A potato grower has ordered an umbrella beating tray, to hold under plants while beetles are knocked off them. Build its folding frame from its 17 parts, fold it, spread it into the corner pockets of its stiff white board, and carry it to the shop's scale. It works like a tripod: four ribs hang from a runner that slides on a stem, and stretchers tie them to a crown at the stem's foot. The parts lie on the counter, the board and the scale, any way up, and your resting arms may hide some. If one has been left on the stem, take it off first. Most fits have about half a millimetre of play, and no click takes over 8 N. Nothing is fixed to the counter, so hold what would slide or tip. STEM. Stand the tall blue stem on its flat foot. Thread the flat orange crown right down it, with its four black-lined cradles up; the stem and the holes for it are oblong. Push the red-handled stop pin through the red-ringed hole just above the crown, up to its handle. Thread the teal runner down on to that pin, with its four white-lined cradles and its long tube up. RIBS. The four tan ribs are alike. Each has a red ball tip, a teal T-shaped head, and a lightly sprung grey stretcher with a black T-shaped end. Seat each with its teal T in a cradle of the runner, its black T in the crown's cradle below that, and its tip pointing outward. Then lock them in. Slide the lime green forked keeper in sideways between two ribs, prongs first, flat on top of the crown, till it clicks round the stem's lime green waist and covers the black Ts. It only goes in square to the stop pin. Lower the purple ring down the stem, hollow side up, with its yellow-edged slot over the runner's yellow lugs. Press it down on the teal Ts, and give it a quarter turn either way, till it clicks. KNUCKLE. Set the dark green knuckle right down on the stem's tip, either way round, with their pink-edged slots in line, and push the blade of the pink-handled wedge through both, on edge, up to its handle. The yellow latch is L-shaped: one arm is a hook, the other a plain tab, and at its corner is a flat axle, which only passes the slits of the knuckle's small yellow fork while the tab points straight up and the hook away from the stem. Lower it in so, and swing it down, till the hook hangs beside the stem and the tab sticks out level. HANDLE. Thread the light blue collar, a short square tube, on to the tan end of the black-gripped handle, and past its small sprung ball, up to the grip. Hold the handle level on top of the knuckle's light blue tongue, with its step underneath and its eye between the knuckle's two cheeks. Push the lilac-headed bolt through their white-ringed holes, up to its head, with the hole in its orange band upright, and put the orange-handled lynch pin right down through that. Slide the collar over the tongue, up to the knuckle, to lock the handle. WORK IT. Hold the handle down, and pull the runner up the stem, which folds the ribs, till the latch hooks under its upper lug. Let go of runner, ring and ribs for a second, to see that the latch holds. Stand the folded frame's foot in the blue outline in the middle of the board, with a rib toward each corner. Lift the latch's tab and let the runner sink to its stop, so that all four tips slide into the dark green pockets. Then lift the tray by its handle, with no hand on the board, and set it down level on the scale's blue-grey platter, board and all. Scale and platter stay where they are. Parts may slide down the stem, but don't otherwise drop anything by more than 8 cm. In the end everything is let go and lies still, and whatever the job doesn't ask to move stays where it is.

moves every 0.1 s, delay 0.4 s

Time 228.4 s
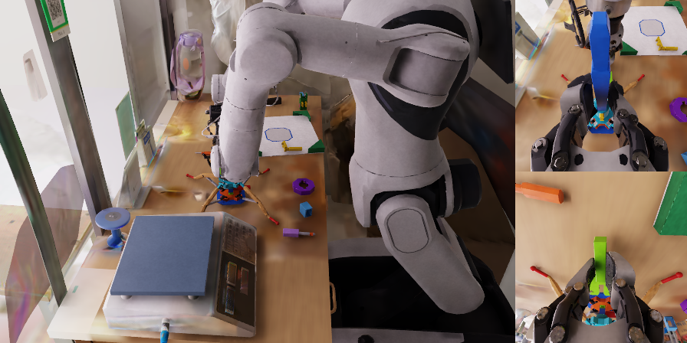C536 R475705546493600501599507511013e522592592 L480670512487541590599501514015e504568433

L502505497
L502505497
L502505497
L502505497
L502505497
L502505497
L502505497
L502505497
L502505497
L502504495
L502504493
L502504491
L501503490
L500503490499500500490
L500502491
L499502493499499501508
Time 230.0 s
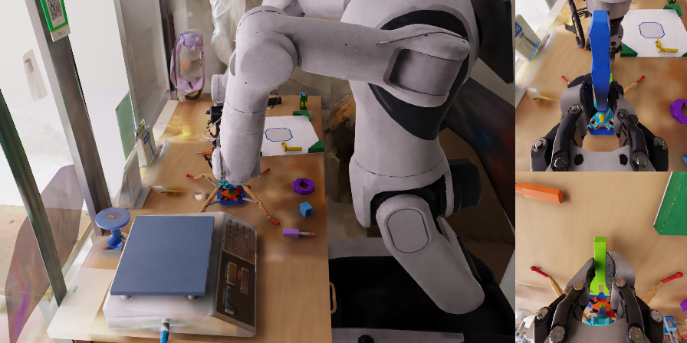C536 R475705546493600501599507511014e522592592 L481670512487539591599501514015e504569432

L499501495
L498501496
L498501496
L498501497
L498501497500500500514
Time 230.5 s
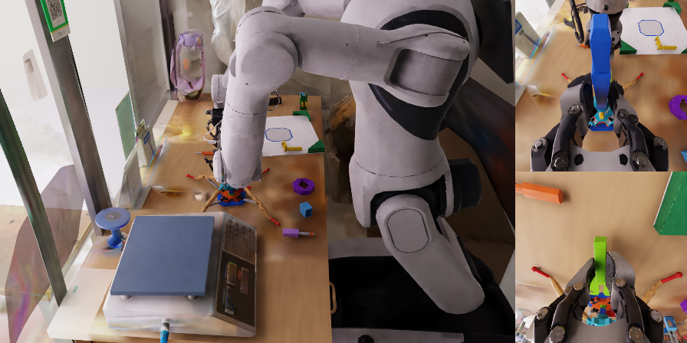C536 R475705546493600501599507511014e522592592 L481670509486539591599501514015e504569431

L498501497500500500508
L497498498
L497497499
L498498500
hold
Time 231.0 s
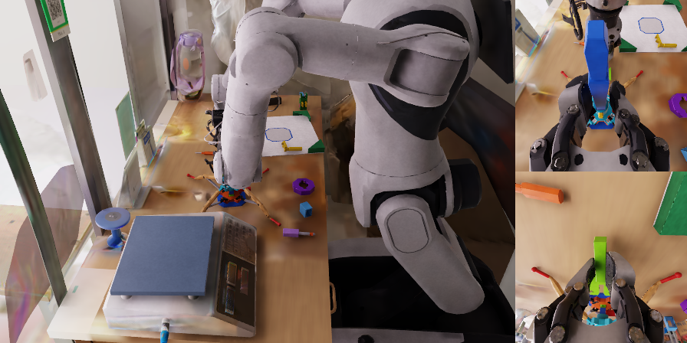C536 R475705546493600501599507511014e522592592 L482671509487540591599501514022e504569431

L501494490500500500507
L502491481500500500507
L501493484500500500505
L502495488
L503494488
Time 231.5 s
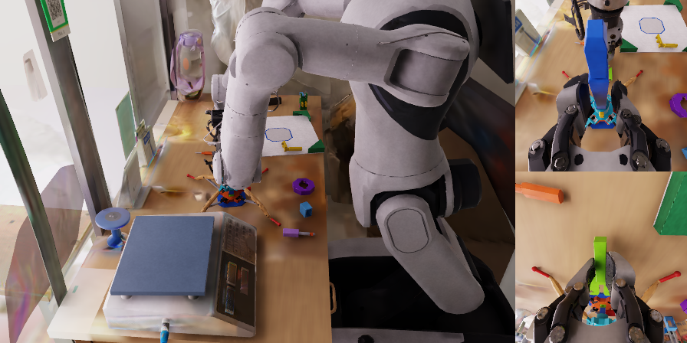C536 R475705546493600501599507511014e522592592 L481670508487540591599501514025e504569430

L502494487
L501495489
L501496492
L502497493
L502497494
